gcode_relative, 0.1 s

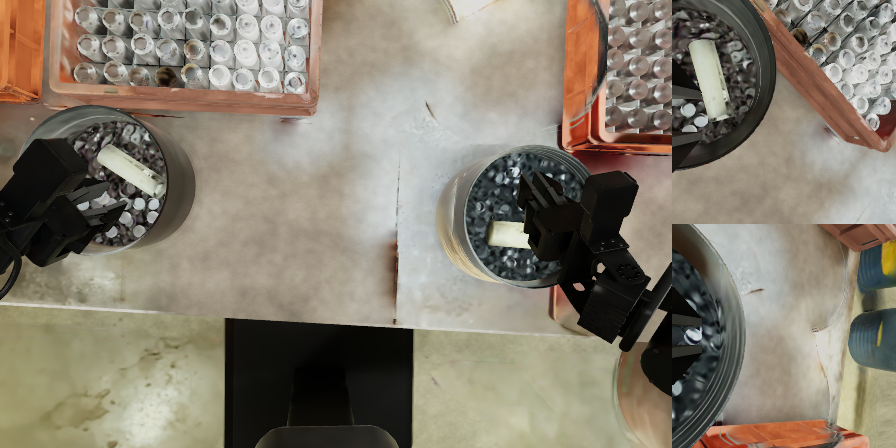R 347 -299 173, 67 12 -73, 18 -98 0, 15. L 317 289 230, 27 -30 -91, -74 -67 0, 26. Camera 301 15 867, -2 -4 -100, 1 -100 4

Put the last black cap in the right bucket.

T1 G91 G1 X0.4 Y-1.0 Z-3.2 A0.0 B0.0 C0.0 S9.0
T2 G91 G1 X0.0 Y0.0 Z0.0 A0.0 B0.0 C0.0 S26.0
